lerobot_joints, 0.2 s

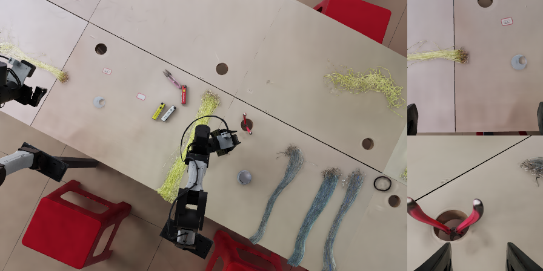R joints 19 115 58 12 54 40, 457 -326 65, 65 -63 -42, -70 -72 -1, 45. L joints 13 76 97 -84 5 12, 270 386 308, 45 1 -89, 0 -100 -1, 98. Camera 290 -242 1523, 8 2 -100, 46 -89 2
{"right_j1.pos": 18.8, "right_j2.pos": 115.4, "right_j3.pos": 58.0, "right_j4.pos": 11.8, "right_j5.pos": 53.9, "right_j6.pos": 40.0, "right_grip.pos": 46, "left_j1.pos": 13.1, "left_j2.pos": 76.4, "left_j3.pos": 97.3, "left_j4.pos": -84.4, "left_j5.pos": 5.1, "left_j6.pos": 11.8, "left_grip.pos": 100}

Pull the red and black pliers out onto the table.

{"right_j1.pos": 15.8, "right_j2.pos": 119.2, "right_j3.pos": 59.2, "right_j4.pos": 18.5, "right_j5.pos": 53.2, "right_j6.pos": 37.4, "right_grip.pos": 45, "left_j1.pos": 13.1, "left_j2.pos": 76.4, "left_j3.pos": 97.3, "left_j4.pos": -84.4, "left_j5.pos": 5.1, "left_j6.pos": 11.8, "left_grip.pos": 100}
